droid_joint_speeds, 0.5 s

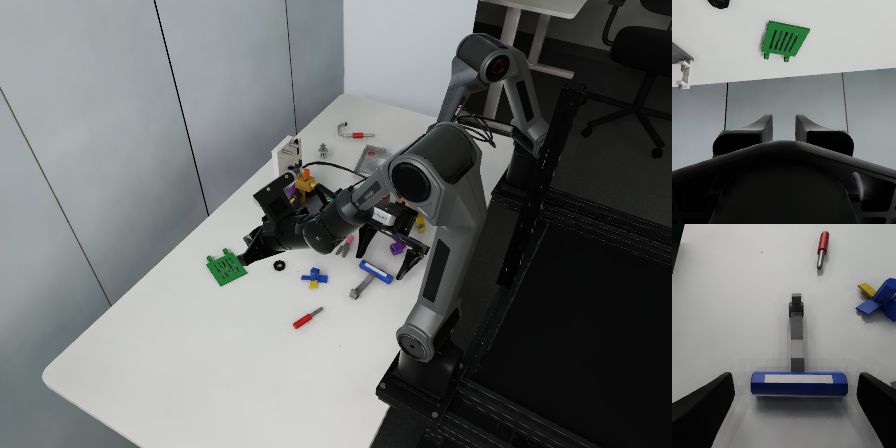R joints 54 122 -44 -44 -30 17, 188 70 33, 8 68 -72, 99 -13 -1, 98. L joints -6 90 -28 1 -21 -1, 372 252 176, 81 -11 -58, 14 99 1, 20. Camera -106 758 851, 37 -63 -69, -86 -51 0

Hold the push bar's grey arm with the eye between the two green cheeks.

[0.02, 0.11, -0.05, 0.09, -0.04, -0.09, 0.02, 0.00, 0.00, 0.00, 0.00, 0.00, 0.00, 0.80]
